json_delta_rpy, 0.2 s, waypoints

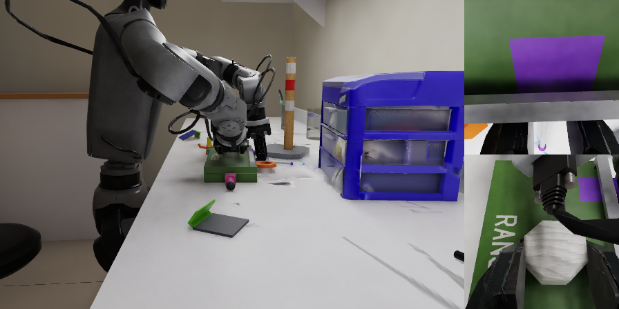R 194 -24 48, 13 81 -58, 99 -16 0, 38. L 280 25 12, 16 -2 -99, 18 98 0, 20. Camera 85 -795 208, 14 97 -21, 99 -14 0

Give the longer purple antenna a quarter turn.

{"right": {"position": {"x": -0.1, "y": 0.0, "z": 0.0}, "rotation": {"roll": 0.1, "pitch": 0.0, "yaw": 0.1}, "grip": 0.00}, "left": {"position": {"x": 7.3, "y": -0.3, "z": 5.0}, "rotation": {"roll": -0.8, "pitch": -1.2, "yaw": 1.1}, "grip": 0.00}}
